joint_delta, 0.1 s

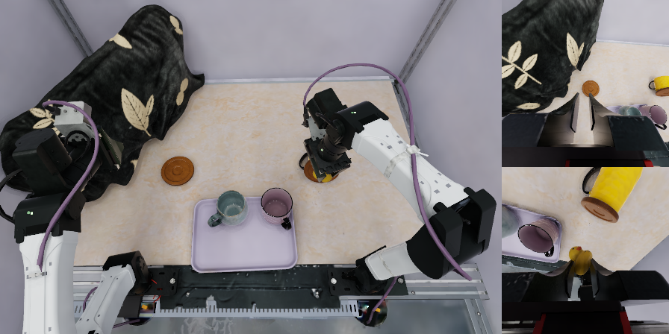R joints 26 84 77 -69 3 6, 244 -193 176, 22 5 -97, 33 -94 2, 32. L joints 10 42 56 -36 12 0, 261 318 299, 93 -5 -37, -2 -100 9, 20. Camera -113 -17 855, 49 2 -87, 0 -100 -2

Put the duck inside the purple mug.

R572526531477520570468
